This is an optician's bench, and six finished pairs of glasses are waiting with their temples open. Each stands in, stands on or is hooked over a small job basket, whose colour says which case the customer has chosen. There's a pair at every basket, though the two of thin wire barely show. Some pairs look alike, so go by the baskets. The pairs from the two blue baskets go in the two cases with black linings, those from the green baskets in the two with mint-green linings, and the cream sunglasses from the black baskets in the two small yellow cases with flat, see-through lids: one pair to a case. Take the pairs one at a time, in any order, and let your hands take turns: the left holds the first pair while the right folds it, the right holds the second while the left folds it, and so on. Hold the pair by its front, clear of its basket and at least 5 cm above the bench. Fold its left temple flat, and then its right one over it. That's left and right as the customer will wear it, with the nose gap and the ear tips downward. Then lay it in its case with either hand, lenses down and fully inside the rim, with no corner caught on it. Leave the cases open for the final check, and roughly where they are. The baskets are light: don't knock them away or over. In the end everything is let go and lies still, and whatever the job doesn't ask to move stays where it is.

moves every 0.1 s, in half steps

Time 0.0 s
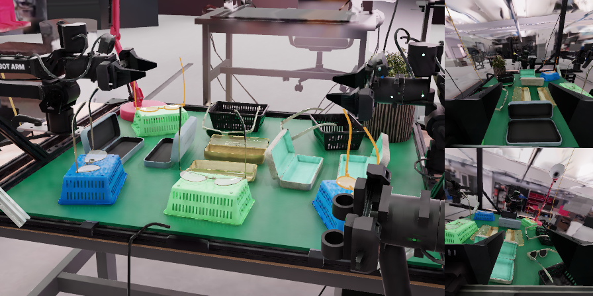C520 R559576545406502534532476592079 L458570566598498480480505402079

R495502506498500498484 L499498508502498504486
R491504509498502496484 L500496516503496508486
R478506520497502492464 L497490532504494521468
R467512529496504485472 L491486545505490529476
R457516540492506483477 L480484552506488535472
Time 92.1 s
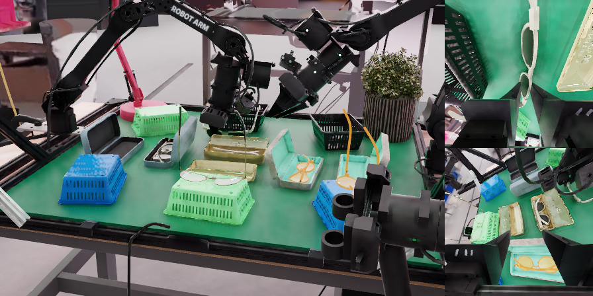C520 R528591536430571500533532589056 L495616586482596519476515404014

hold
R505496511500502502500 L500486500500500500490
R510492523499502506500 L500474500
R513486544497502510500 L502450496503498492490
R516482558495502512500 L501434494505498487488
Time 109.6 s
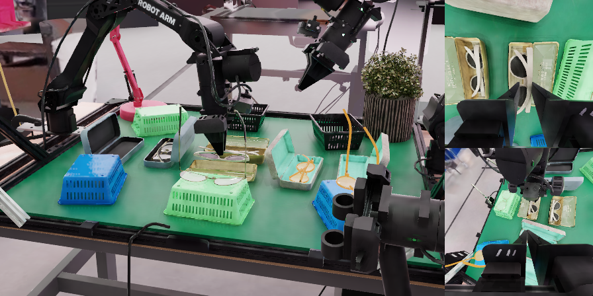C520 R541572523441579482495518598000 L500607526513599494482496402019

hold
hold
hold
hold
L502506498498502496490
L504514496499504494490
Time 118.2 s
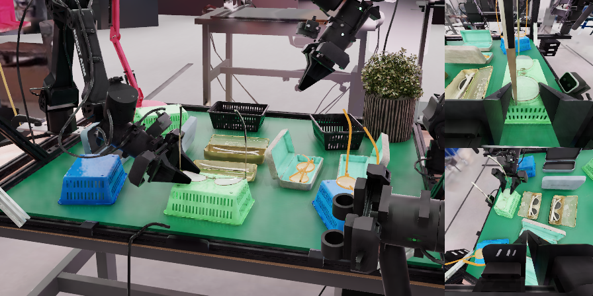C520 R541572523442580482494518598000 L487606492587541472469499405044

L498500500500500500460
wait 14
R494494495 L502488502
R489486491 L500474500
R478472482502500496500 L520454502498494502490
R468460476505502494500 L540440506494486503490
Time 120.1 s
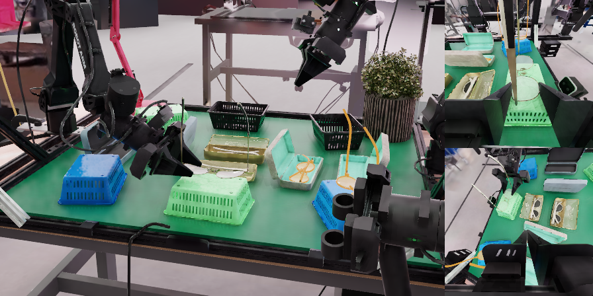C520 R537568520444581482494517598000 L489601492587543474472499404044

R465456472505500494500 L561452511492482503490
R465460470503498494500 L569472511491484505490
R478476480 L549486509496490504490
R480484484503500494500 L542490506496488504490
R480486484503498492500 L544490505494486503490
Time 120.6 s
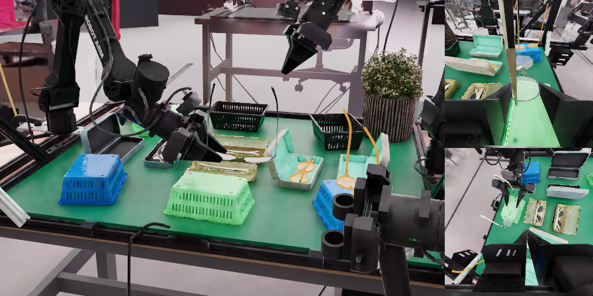C520 R530561514448584484493515599000 L502596495588545483484494401044

R485490488 L536490504496490504490
R489498493503498494500 L526494505495490506490
R487502491503496492500 L524492503495486508490
R489508491505494490500 L524492503495484510490
R491510493503496490500 L521494506495482510490
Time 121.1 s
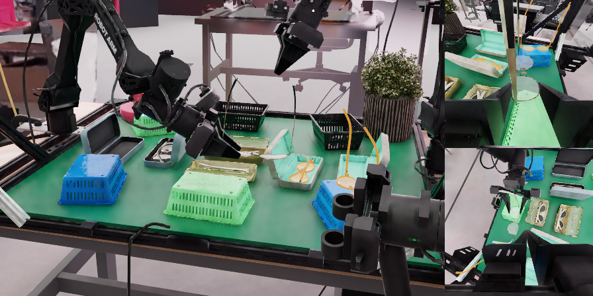C520 R527561512453587484491513599000 L508595496586550491495491401044

R492512495503494490500 L518496502495484510490
R494512495503494490500 L516498502495484510490
R496508498503496494500 L512496501497490506490
R498506500501496494500 L510496499497492506490
R498508500501496494500 L510496501497492508490
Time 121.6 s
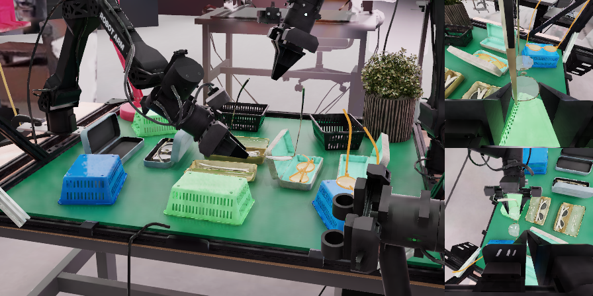C520 R526564511461591485488512599000 L512596497583556500508489401044

R498508498501494492500 L510494501497490508490
R498504498502496496500 L508496501497492506490
R498506498500496496500 L508496501499494506490
R498506500501496494500 L510494501497494506490
R498504502 L506496499
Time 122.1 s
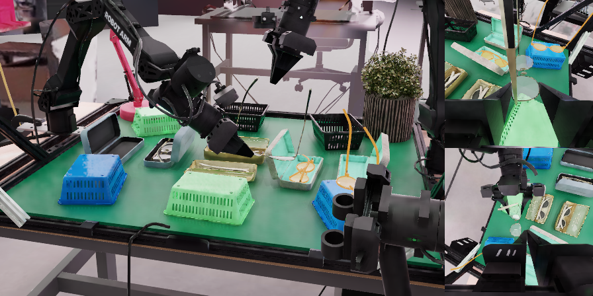C520 R526566511466593484485512598000 L514596498579561505515488402044

L502498496
L500498498
L502494500
L500496498
L502494498
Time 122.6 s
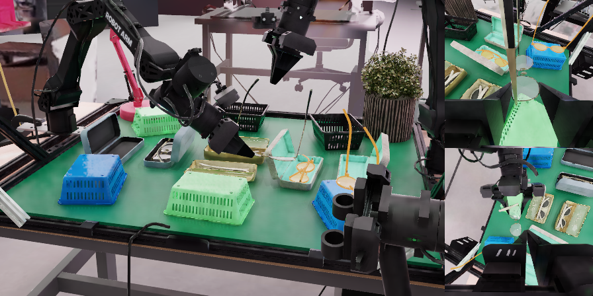C520 R526566511467593484485512598000 L514596497579562505516488402044

L500496498
hold
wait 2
R486504497
R472504495500500502500
R449502492500500504500
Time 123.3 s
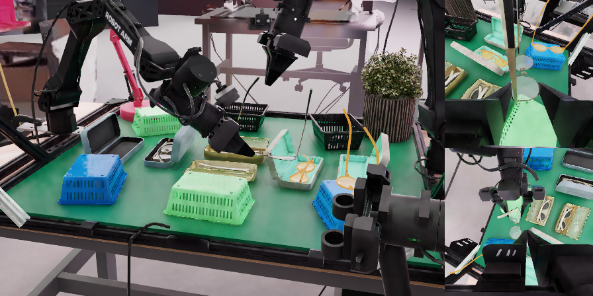C520 R522566511466593484484511598000 L514595497579561505516488402044

R433498491
R454496493
R469494487
R470492477
R477500467
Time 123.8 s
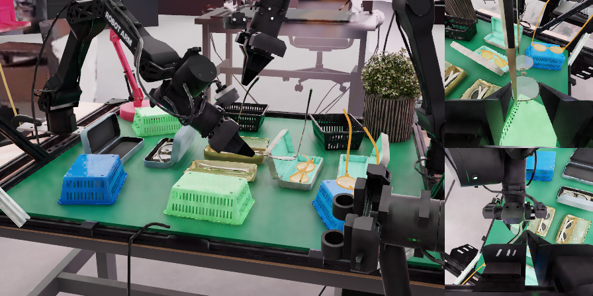C520 R511565507465592483484511598000 L514595497579561505516488402044

R492512463
R518526480
R538532500
R545546511
R544558507
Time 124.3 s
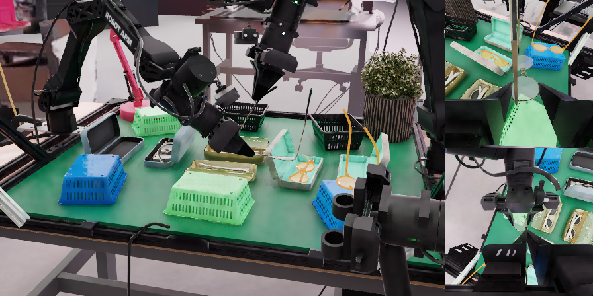C520 R518573504465592483484512598000 L514595497579561505516488402044

R526540501
R516542498
R515554496
R512550497
R500548496
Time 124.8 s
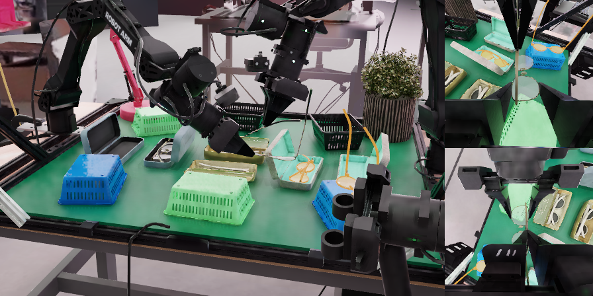C520 R522585503465592483484512598000 L514595497579561505516488402044

R493560493
R495562491
R499550494
R500528496
R500514498
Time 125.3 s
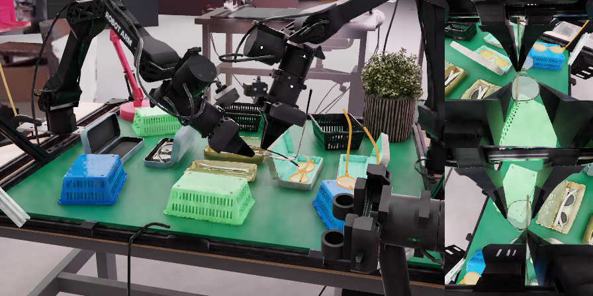C520 R521596502465592483484512598000 L514595497579561505516488402044

R504492502
R508478505
R517446514
R526424519
R543416531
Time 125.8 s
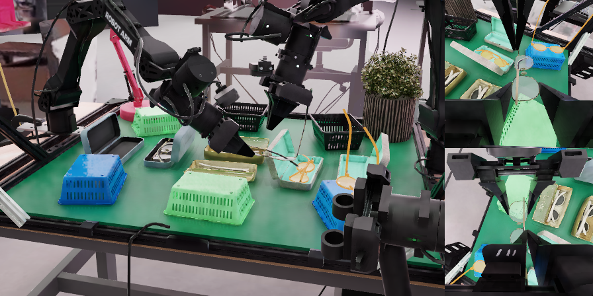C520 R524587504465592484484511598000 L514595497579562505516488402044

R556424538
R566456537
R569486532
R554504522
R548508503
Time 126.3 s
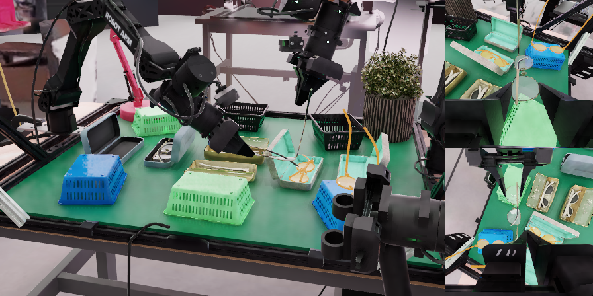C520 R540577512465592484484511598000 L514595497579562505516488402044

R549512491
R538522480
R521526474
R492524477
R473520485
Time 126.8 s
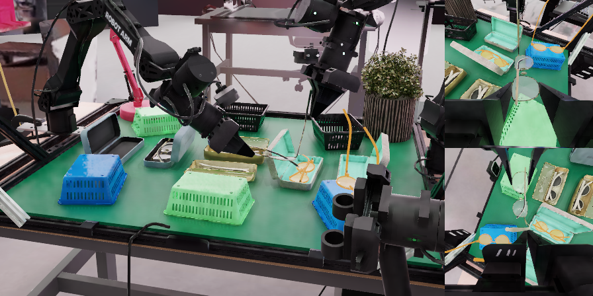C520 R546581507465592483484512598000 L514595497579562505516488402044

R447514492500502504500
R433510489499502508500
R454506493
R463520492500500504500
R455536489499500506500
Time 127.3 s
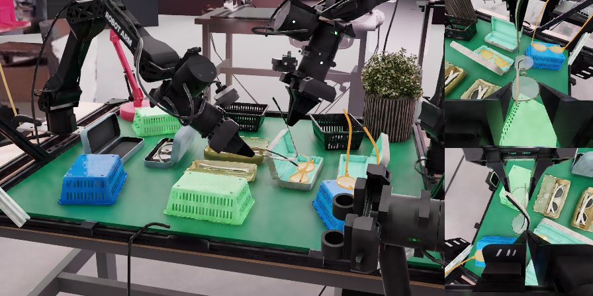C520 R532586505461590483484511598000 L514595497579562505516488402044

R459534490
R469530491
R473532493498502502500
R473530493
R485520494
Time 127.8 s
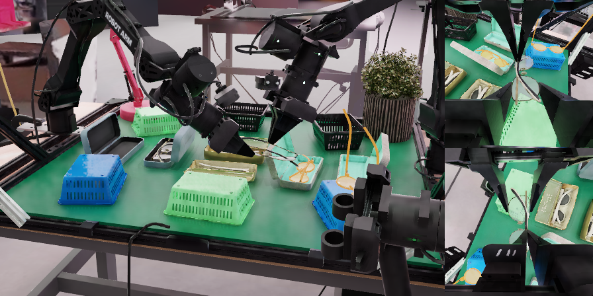C520 R525594503458589482484512598000 L514595497579561505516488402044

R490516497
R488516497
R492512497
R498500500502500500518
R502492502500500500518 L502496500
